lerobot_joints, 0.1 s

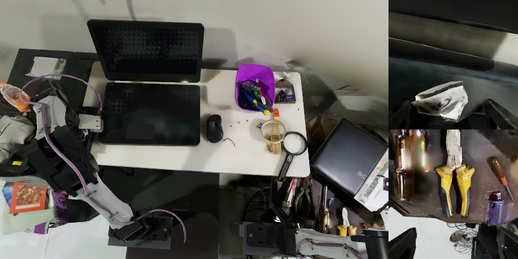R joints -88 104 65 -51 0 -87, 12 -541 150, 0 1 -100, -1 -100 -1, 72. L joints 37 123 94 -60 -6 115, 316 491 156, -6 9 -99, -98 -21 4, 65. Camera 56 58 1003, 33 1 -94, 6 -100 1
{"right_j1.pos": -88.0, "right_j2.pos": 104.4, "right_j3.pos": 65.2, "right_j4.pos": -51.3, "right_j5.pos": -0.2, "right_j6.pos": -87.4, "right_grip.pos": 80, "left_j1.pos": 36.9, "left_j2.pos": 123.0, "left_j3.pos": 93.6, "left_j4.pos": -59.9, "left_j5.pos": -6.4, "left_j6.pos": 114.7, "left_grip.pos": 72}

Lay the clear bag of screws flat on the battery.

{"right_j1.pos": -88.0, "right_j2.pos": 104.4, "right_j3.pos": 65.2, "right_j4.pos": -51.3, "right_j5.pos": -0.2, "right_j6.pos": -87.4, "right_grip.pos": 80, "left_j1.pos": 36.7, "left_j2.pos": 122.8, "left_j3.pos": 94.6, "left_j4.pos": -59.9, "left_j5.pos": -6.0, "left_j6.pos": 115.4, "left_grip.pos": 74}
